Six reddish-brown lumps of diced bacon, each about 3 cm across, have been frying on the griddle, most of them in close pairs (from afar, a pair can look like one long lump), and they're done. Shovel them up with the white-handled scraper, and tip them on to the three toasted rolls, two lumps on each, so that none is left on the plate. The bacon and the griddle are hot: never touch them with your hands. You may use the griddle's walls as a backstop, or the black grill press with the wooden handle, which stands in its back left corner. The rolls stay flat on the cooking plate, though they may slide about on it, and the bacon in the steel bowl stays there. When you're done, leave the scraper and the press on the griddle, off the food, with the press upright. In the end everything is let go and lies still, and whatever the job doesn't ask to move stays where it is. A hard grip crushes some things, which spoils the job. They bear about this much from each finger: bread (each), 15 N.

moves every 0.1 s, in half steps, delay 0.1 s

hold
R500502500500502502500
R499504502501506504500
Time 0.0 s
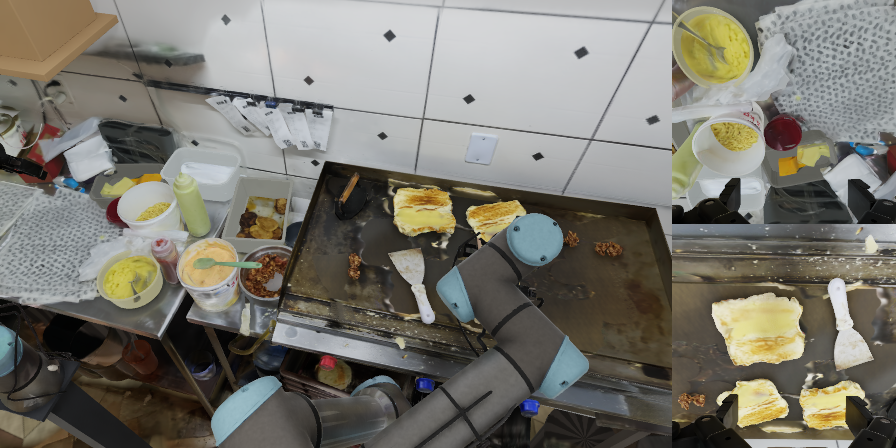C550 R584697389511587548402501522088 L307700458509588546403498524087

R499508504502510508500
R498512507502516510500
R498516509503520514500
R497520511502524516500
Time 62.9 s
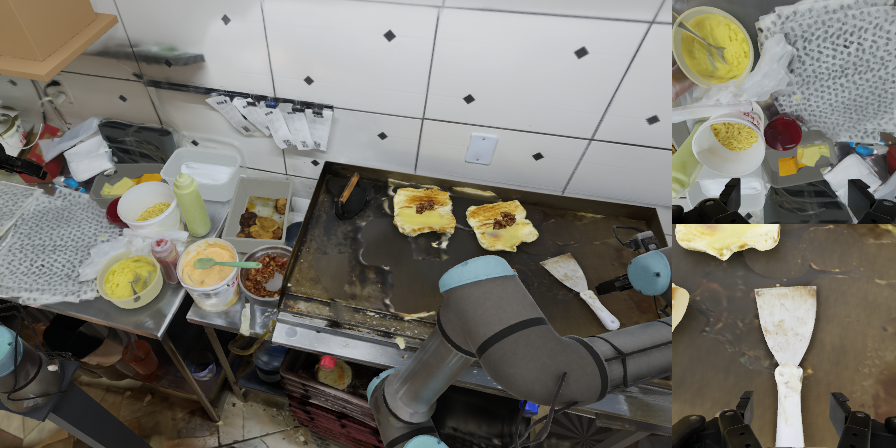C550 R671739399489594533596501528066 L307700458509588546403498524087

hold
hold
hold
hold
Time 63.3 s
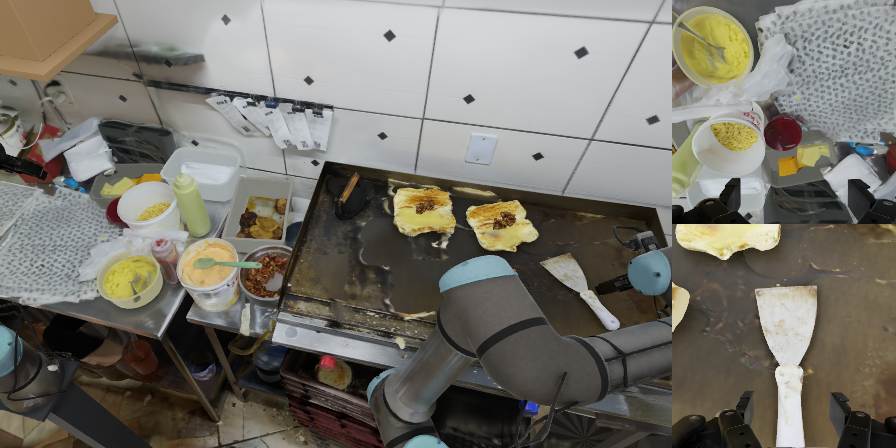C550 R671739399489594532596501528066 L307700458509588546403498524087

hold
hold
hold
hold
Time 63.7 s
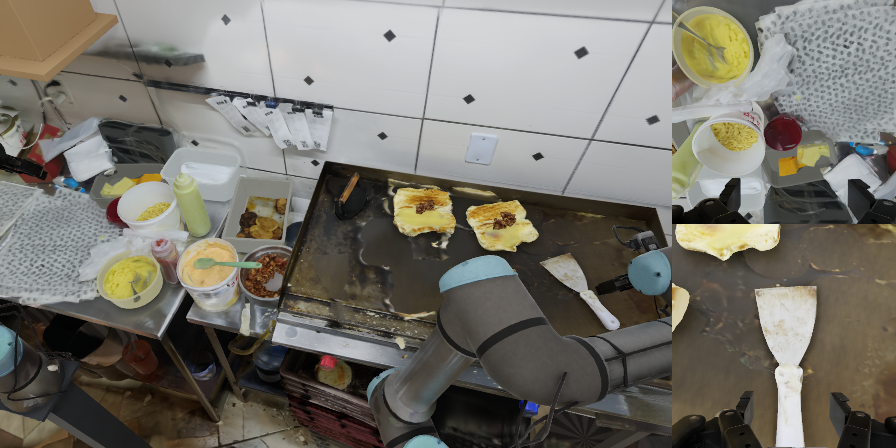C550 R671739399489594532596501528066 L307700458509588546403498524087

done
